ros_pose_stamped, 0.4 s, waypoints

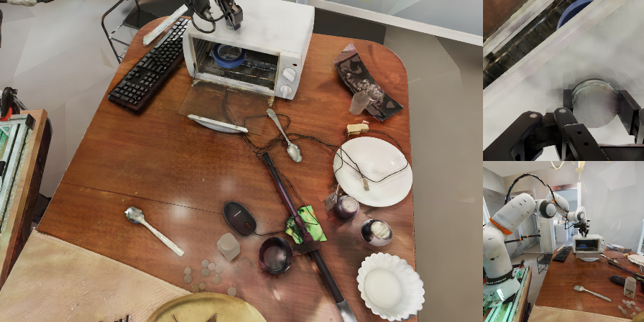R 737 399 221, 22 14 -96, -48 88 2, 44. Camera 711 -364 836, 3 45 -89, 100 -7 0
pose: {position: {x: 0.7368, y: 0.3993, z: 0.2212}, orientation: {x: -0.244, y: 0.961, z: 0.043, w: 0.126}}
gripper: {position: 0.0435}

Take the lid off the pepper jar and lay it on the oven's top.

pose: {position: {x: 0.7393, y: 0.4063, z: 0.2192}, orientation: {x: -0.237, y: 0.961, z: 0.037, w: 0.135}}
gripper: {position: 0.0036}
